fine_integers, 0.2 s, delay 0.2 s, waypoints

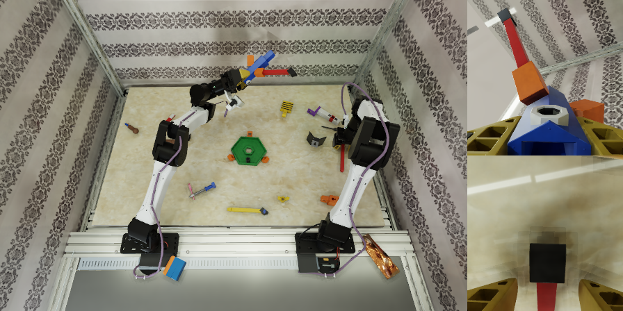R 386 -454 20, -12 2 -99, -21 -98 1, 45. L 527 -44 302, 9 -90 42, 51 -32 -80, 38. Camera -173 -11 966, 49 2 -87, 0 -100 -2
38586,-45432,1980,-31129,3323,1836,4534,52685,-4429,30207,2916,14445,-21934,3804

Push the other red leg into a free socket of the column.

38583,-45432,1975,-31077,3363,1889,0,52719,-4435,30102,2777,14520,-21954,0
